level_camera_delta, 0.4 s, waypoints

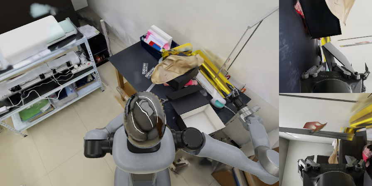R 590 938 632, -38 0 92, 9 100 4, 90. L 235 1107 624, 92 10 38, 15 -99 -9, 15. Camera 1214, -1 85 53, 100 1 0

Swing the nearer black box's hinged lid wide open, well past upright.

R500500500500500500501 L447497483500501500506
